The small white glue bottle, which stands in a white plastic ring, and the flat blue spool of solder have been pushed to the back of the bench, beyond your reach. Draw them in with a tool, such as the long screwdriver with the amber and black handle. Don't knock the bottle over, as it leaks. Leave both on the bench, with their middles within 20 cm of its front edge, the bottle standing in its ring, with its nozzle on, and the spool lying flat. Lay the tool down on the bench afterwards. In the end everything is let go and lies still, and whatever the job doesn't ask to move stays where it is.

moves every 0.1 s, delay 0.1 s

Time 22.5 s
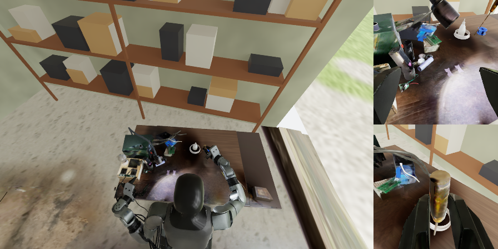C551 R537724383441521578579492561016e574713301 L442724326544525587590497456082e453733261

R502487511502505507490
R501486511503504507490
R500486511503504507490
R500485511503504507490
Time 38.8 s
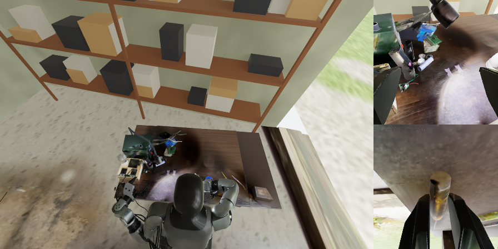C551 R562776320544589489520502598021e564708313 L443724326544525587590497456082e453733261

R500501507503497499517
R500500506502497499500
R499500507502497499500
R499500507503497499500
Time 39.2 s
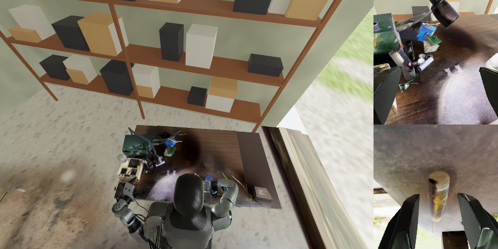C551 R562777321544589489520502598038e564709313 L443724326544525587590497456082e453733261

R500499506502497500500
R500482504
R499465501
R498449497502501508540
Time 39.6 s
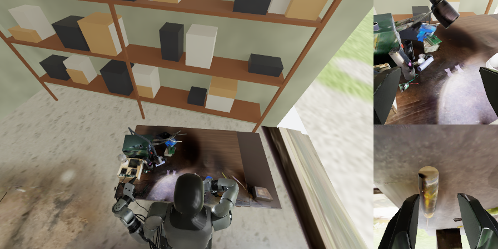C551 R563771324545589495516497599038e566703313 L443724326544525587590497456082e453733261

R496444491501502516540
R495464489499501514529
R489488492498498509510
R491501494497499504500
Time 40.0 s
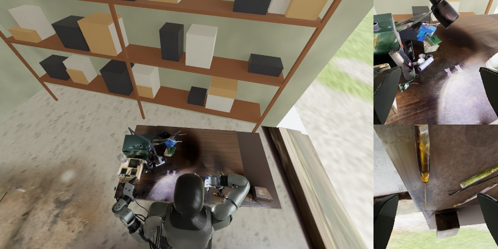C551 R564756323535594498519496598080e573690312 L443724326544525587590497456082e453733261

R497500498
R497500497
R498500498
hold
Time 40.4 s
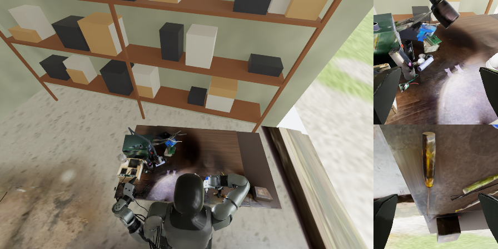C551 R562757323532595497518497598081e573690312 L443724326544525587590497456082e453733261

hold
hold
hold
hold
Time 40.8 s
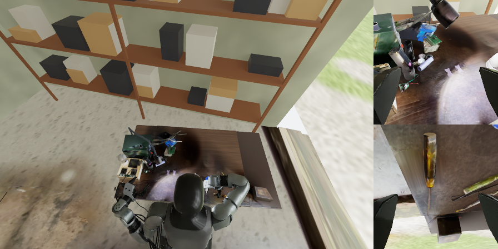C551 R562757322532595496518498598081e573690312 L443724326544525587590497456082e453733261

hold
hold
hold
hold
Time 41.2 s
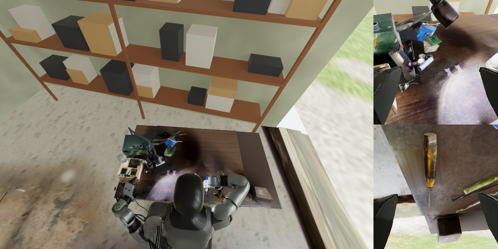C551 R562757322532595496519498598081e573690312 L443724326544525587590497456082e453733261

hold
hold
hold
hold
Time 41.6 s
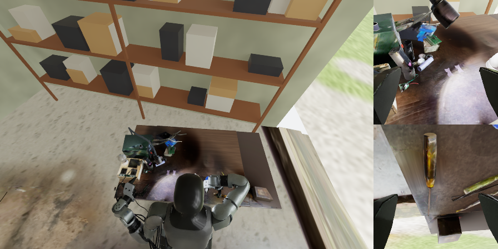C551 R562757322532595496519498598081e573690312 L443724326544525587590497456082e453733261

done
